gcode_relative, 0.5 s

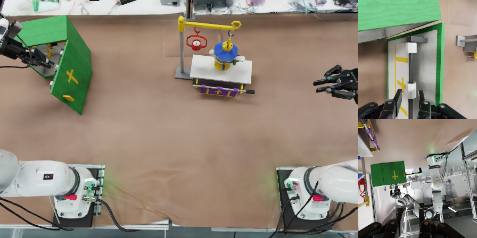R 306 -445 371, -10 97 -21, -99 -7 14, 24. L 483 610 256, -2 -60 -80, -8 -80 60, 27. Camera -38 26 1051, 32 2 -95, 0 -100 -2

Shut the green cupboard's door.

T1 G91 G1 X0.0 Y0.0 Z0.0 A0.0 B0.0 C0.0 S23.5
T2 G91 G1 X0.6 Y6.5 Z9.2 A0.0 B0.3 C-0.1 S27.0
